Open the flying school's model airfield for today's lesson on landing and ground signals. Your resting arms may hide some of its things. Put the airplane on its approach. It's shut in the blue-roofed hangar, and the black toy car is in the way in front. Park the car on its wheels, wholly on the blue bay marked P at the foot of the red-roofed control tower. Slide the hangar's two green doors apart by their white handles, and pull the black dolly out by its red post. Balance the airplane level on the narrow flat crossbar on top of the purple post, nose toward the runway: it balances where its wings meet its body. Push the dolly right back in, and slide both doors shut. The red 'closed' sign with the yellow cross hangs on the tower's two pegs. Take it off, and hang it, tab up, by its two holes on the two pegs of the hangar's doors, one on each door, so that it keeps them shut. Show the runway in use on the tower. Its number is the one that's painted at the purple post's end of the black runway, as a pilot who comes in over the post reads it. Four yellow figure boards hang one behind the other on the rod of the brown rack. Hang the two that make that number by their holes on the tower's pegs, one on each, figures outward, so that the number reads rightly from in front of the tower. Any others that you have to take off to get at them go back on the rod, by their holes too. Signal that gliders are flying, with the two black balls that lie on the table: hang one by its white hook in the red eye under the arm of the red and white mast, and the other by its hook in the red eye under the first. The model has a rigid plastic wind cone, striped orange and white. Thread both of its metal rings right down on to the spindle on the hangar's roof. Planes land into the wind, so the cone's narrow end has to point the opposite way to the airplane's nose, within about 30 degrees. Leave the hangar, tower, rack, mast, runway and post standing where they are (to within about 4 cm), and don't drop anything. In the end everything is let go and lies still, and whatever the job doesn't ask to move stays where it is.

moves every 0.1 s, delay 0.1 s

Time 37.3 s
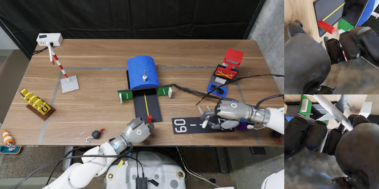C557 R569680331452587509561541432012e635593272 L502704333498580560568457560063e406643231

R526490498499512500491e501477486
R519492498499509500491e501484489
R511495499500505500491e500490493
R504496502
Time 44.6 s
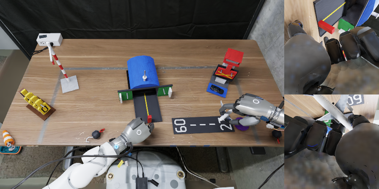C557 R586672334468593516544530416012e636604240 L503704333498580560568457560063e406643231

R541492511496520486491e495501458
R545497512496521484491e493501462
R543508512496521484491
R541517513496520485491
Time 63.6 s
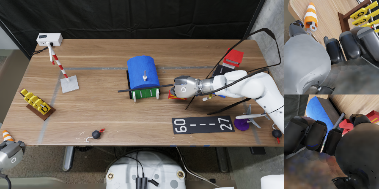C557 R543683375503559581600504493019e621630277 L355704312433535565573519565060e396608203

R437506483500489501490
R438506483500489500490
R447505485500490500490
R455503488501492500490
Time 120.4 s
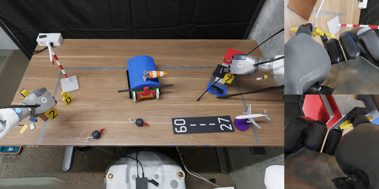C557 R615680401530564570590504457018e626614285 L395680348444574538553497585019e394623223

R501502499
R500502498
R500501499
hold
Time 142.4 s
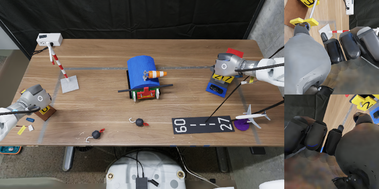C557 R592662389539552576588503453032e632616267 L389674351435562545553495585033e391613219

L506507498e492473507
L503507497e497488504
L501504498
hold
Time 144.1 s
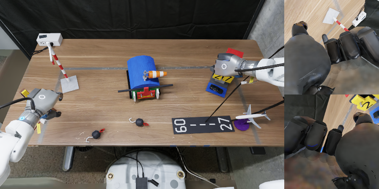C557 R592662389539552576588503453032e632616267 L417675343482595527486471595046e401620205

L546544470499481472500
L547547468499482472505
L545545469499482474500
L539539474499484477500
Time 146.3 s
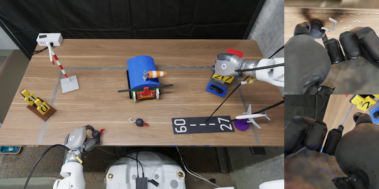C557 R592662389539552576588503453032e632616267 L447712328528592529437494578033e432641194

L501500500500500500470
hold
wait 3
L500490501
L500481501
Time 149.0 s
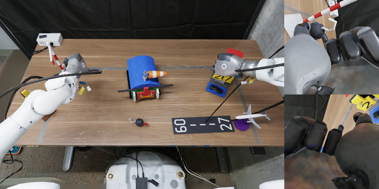C557 R592662389539552576588503453032e632616267 L414666391417541539541496591033e393623264

L485491505499504509490
L485495499500501503490
L490499497
L495501498
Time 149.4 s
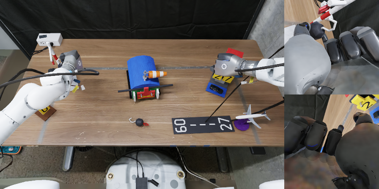C557 R592662389539552576588503453032e632616267 L409663392416535541544500590033e391619265

L499502499
hold
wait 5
L495500499
L490500498
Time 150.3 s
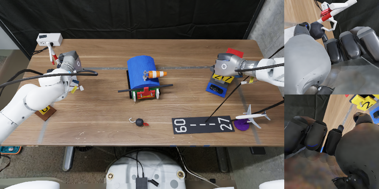C557 R592662389539552576588503453032e632616267 L409664392416535542545500590033e391618264

L490500498
L493503498
L495504498e501507493
L494505497e502509492
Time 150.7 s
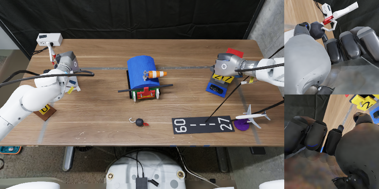C557 R592662389539552576588503453032e632616267 L405664391416534542544500590033e390617262

L496507497
L497509498
L499508499
L500504499
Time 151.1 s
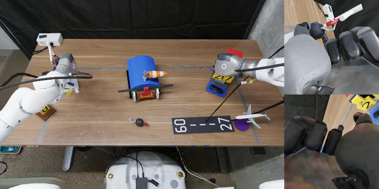C557 R592662389539552576588503453032e632616267 L404666390416534541544500590033e391619261

L501503499
L501502499e501505497
hold
hold
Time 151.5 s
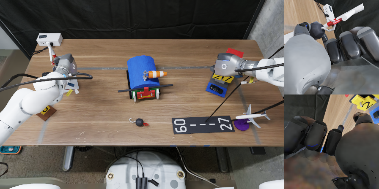C557 R592662389539552576588503453032e632616267 L404667390416535541544500590033e391620260

hold
hold
L500500500500501500526
L500500500500501500526
L499500500500500500521
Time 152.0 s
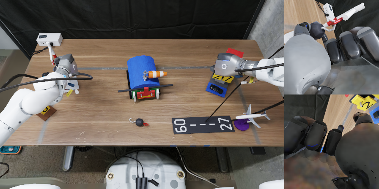C557 R592662389539552576588503453032e632616267 L404667390416535542545500589042e391620260

L499500500500500501505
hold
hold
hold
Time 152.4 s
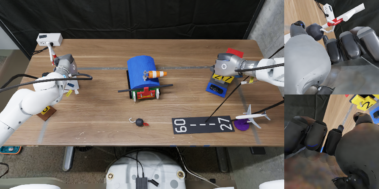C557 R592662389539552576588503453032e632616267 L404667390416534542545501589054e391620260

L509497496
L516494492
L528492486500501498500
L534492482499501497500
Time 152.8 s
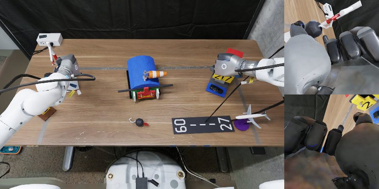C557 R592662389539552576588503453032e632616267 L409665387416535542545501590054e391621260

L542502479497501491500e506516496
L546512478495501486500e509521495
L549520474493501482500
L551523473492501481500
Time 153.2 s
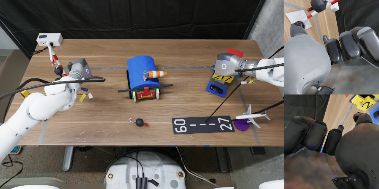C557 R592662389539552576588503453032e632616267 L425668380422549540545499589054e393626258

L552524473492500480500
L553525473492500480500
L553526472492500480500
L553527470492500480500
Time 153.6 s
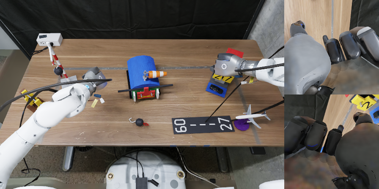C557 R592662389539552576588503453032e632616267 L449678369442575534545494589054e399635255

L553527470491499480500
L554527470490499480500
L554526471490498480500
L554526471491498480500e526526482
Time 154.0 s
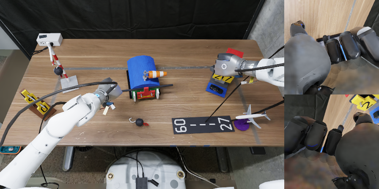C557 R592662389539552576588503453032e632616267 L467687360462589524542493591054e405643251

L553527470490497481500
L552528470490497481500
L546523475491498483500
L538521478492498486500
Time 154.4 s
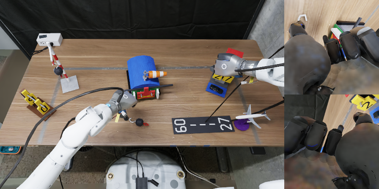C557 R592662389539552576588503453032e632616267 L490697348490599511537493593054e415652244

L525514486495498491500
L517510489497499494500
L508505495498500497500
L503503497
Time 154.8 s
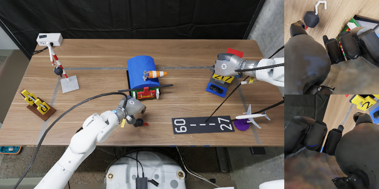C557 R592662389539552576588503453032e632616267 L498701345499600507535494594054e419655241

hold
hold
hold
L500506500
L500512501
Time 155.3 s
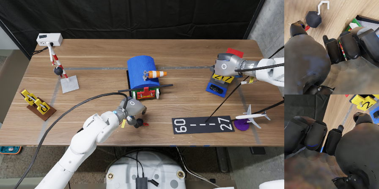C557 R592662389539552576588503453033e632616267 L498702344500600506535495594054e420655241

L500519500
L500523500
L500520499
L500516499499499501500
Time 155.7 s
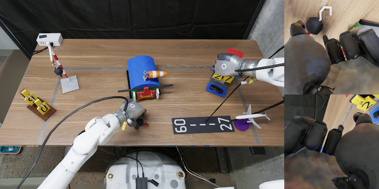C557 R592662389539552576588503453033e632616267 L498709345499600506535494594054e420655241

L500508499500499500460
L501502499500500500460
L500500500500500500470
L499500500500500500470
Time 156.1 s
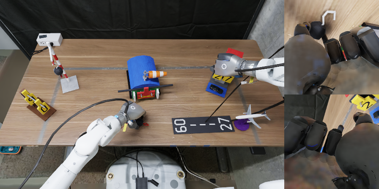C557 R592662389539552576588503453033e632616267 L498712345499600506534495594033e421655240

L500500500500500500470
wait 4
L500491500
L500482500
L493477503502500502490
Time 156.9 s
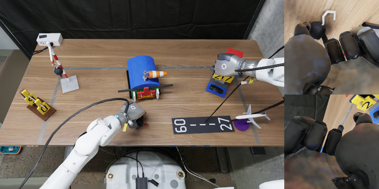C557 R592662389539552576588503453033e632616267 L498709344499600505534496594033e420655241

L487478505503499504490
L472485507505499510490
L460491507506499514490
L447493508508499519490
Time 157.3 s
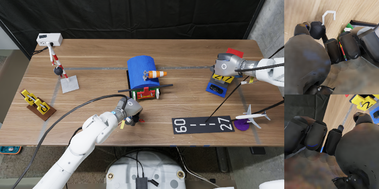C557 R592662389539552576588503453033e632616267 L489702346487598511534494594033e416652240

L440491509510500522490
L437491510510500522490
L437492511510500523490
L438492513510500523490
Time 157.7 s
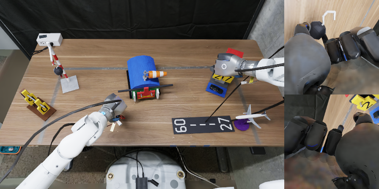C557 R592662389539552576588503453033e632616267 L467699350460589523536492593033e408646239

L440492514509500523490
L440492519509501523490e486485499
L441493523510502524490e489486501
L442493527510503524490
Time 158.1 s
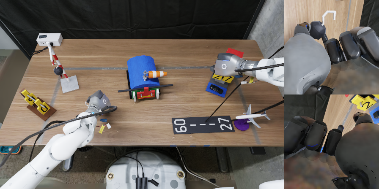C557 R592662389539552576588503453033e632616267 L443695357434567534540492591033e401639239

L445494529509503523490
L447493534509503523490
L448492537509504523490
L450492538508504522490
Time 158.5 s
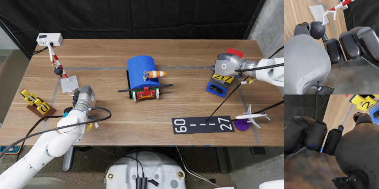C557 R592662389539552576588503453033e632616267 L421692369418537545546495588033e398635242

L451492537508504522490
L459493532508503519490
L465494527506502515490
L478497519504502510490
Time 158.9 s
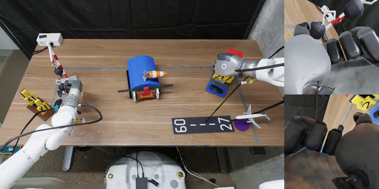C557 R592662389539552576588503453033e632616267 L403689382415507552552501586033e397634248

L486496515503501507490
L501498509502501503490
L510499507
L509500503
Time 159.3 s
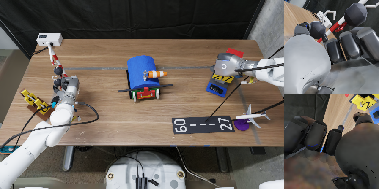C557 R592662389539552576588503453033e632616267 L399688386415498553553502585033e398635251

L503499501
hold
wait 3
L505499502500498500490
L510499503500496500490
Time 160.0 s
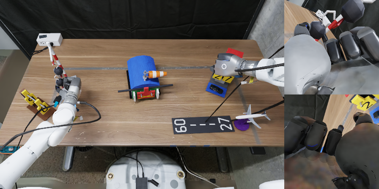C557 R592662389539552576588503453033e632616267 L400688387415498553553502585033e399636252

L512499504
L510501503
L507503502
L506505502
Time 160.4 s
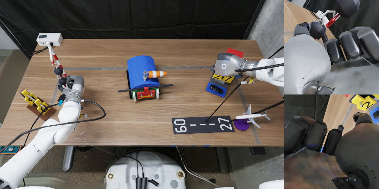C557 R592662389539552576588503453033e632616267 L403688388414498550550502586033e401639254

L504506501
L503507501
L503507501
L502504501
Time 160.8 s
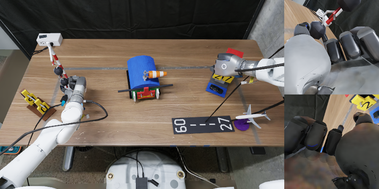C557 R592662389539552576588503453033e632616267 L405690389414498550550502586033e402640254

hold
hold
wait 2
L501501500500500500526
L501500500500500500526
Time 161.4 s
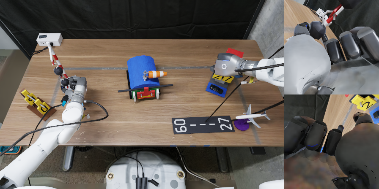C557 R592662389539552576588503453033e632616267 L405691389414498550550502586033e403641255

L500500500499500500521
L500500500500500500505
hold
hold
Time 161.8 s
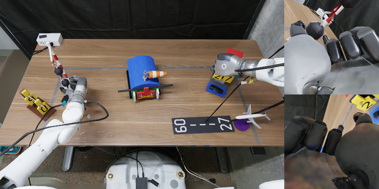C557 R592662389539552576588503453033e632616267 L405690389414498550550502586053e403641255

hold
L508501494
L516501489
L528502482
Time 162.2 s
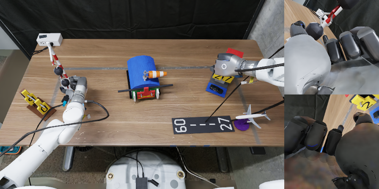C557 R592662389539552576588503453033e632616267 L408690388413497550550502587053e403641254

L534503476
L536499472
L535496470
L526496477
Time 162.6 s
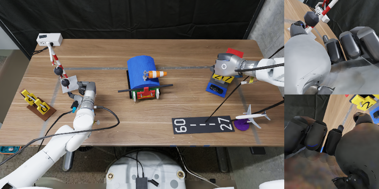C557 R592662389539552576588503453033e632616267 L419689380413497550550502587053e404642251

L518498483
L508500491
L503501496
L500501498
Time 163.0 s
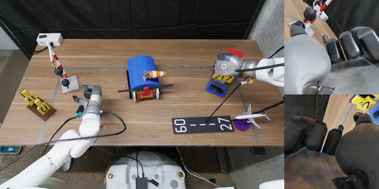C557 R592662389539552576588503453033e632616267 L425688375414498550550502586053e404643248

hold
hold
hold
hold
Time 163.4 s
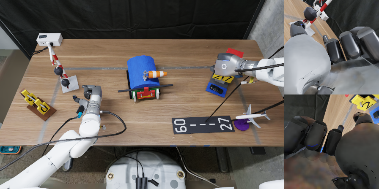C557 R592662389539552576588503453033e632616267 L425688374414498550550502586053e404643248

hold
hold
hold
hold
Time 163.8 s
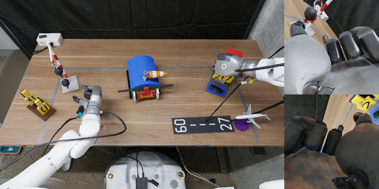C557 R592662389539552576588503453033e632616267 L425688374414498550550502586053e404643248

hold
hold
hold
hold
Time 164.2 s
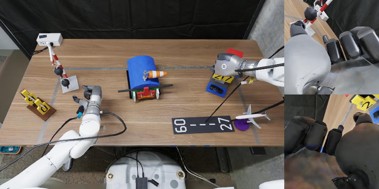C557 R592662389539552576588503453033e632616267 L425688374414498550550502586053e404643248

done
